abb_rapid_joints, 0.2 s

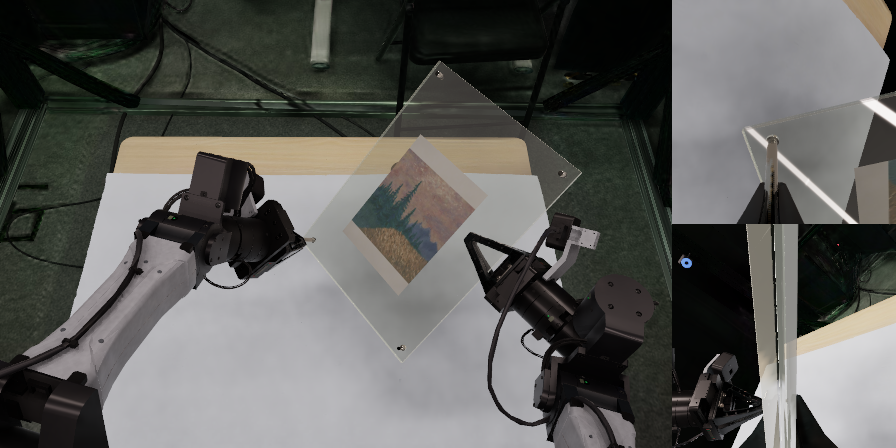R joints -17 63 26 29 -53 43, 330 -188 227, 79 60 -8, 34 -55 -76, 5. L joints -16 95 69 -31 26 -47, 380 48 135, 36 -56 -75, 27 -71 65, 5. Camera -4 -15 849, 50 1 -86, 0 -100 -1
T_ROB_R: MoveAbsJ [-16.7,62.7,26.0,29.0,-53.4,43.3], vmax, fine, tool0;
T_ROB_R: g_MoveTo 5.1;
T_ROB_L: MoveAbsJ [-15.9,95.1,69.2,-30.6,26.0,-47.3], vmax, fine, tool0;
T_ROB_L: g_MoveTo 4.9;

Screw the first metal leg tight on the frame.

T_ROB_R: MoveAbsJ [-16.8,62.7,25.7,29.6,-55.8,43.0], vmax, fine, tool0;
T_ROB_R: g_MoveTo 0.0;
T_ROB_L: MoveAbsJ [-16.2,94.7,68.7,-30.2,25.6,-15.4], vmax, fine, tool0;
T_ROB_L: g_MoveTo 0.0;
